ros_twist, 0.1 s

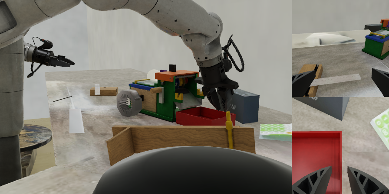R 615 -272 77, 40 13 -91, 30 -95 -1, 24. L 265 412 166, 89 -37 -26, -38 -92 0, 90. Camera 49 -1060 294, 37 91 -19, 93 -37 0

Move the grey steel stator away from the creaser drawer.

right_twist: {linear: {x: 0.000, y: 0.000, z: 0.000}, angular: {x: 0.00, y: 0.00, z: 0.00}}
right_gripper: {position: 0.025}
left_twist: {linear: {x: 0.106, y: -0.174, z: 0.073}, angular: {x: -0.04, y: 0.06, z: -0.69}}
left_gripper: {position: 0.090}
